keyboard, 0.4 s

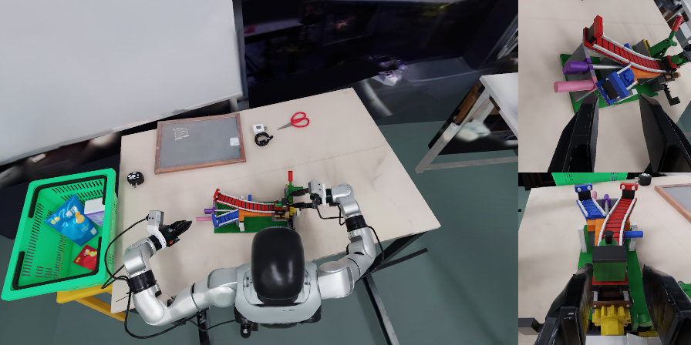R 93 951 452, -97 26 2, 2 1 100, 38. L -258 919 359, 62 39 68, 72 -63 -30, 29. Camera 1095, -2 86 51, 100 2 0

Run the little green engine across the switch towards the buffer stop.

R> a1 f1 s1 L> e1 x1
